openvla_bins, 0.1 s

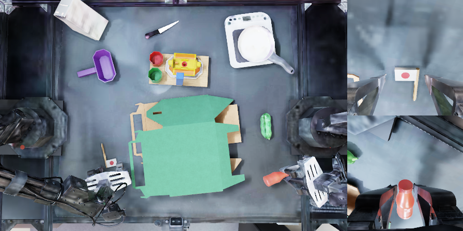R 353 184 789, -41 -5 91, 39 89 22, 23. L -206 169 820, -5 -20 98, -97 24 0, 56. Camera 852, -1 -4 -100

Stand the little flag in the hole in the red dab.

128 128 128 128 128 128 29 127 128 129 128 128 128 231
